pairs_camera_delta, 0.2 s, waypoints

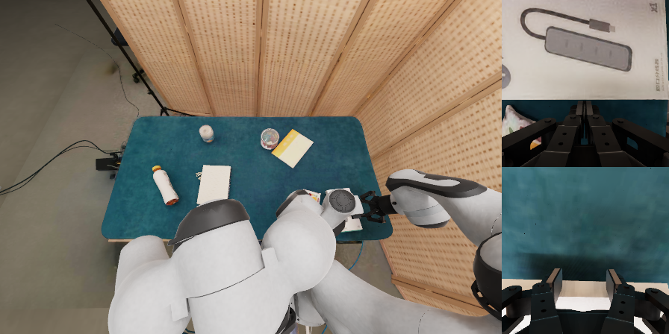R 505 195 767, -39 35 85, 10 93 -34, 45. L 363 209 758, 31 35 88, 10 91 -39, 1. Camera 846, 0 -37 -93

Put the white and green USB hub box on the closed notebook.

R: position x=-35 y=+8 z=-11 rotation rx=-1.7 ry=-2.4 rz=+1.9 grip=+1 | L: position x=+10 y=-3 z=-25 rotation rx=+0.6 ry=+1.4 rz=-0.3 grip=-1
